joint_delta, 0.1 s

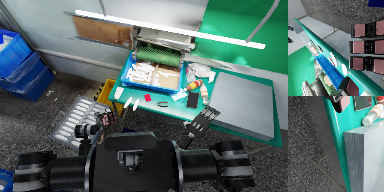R joints 95 -77 -132 -110 -91 87 63, 351 -483 108, 93 -1 -36, -1 -100 1, 117, tips -37 84 167, 70 211 227, 66 239 202, 66 258 170. L joints 74 96 93 91 8 -73 76, 502 195 25, 98 -20 5, 4 41 91, 31, tips -20 -100 156, -35 -129 147, -38 -148 123, -38 -167 96. Camera -85 -36 1259, 52 -3 -86, -5 -100 0

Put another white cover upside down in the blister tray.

Ri500500500m500500500r500500500 L398527583462620393577499t501500501i499501500m500501499r500500500
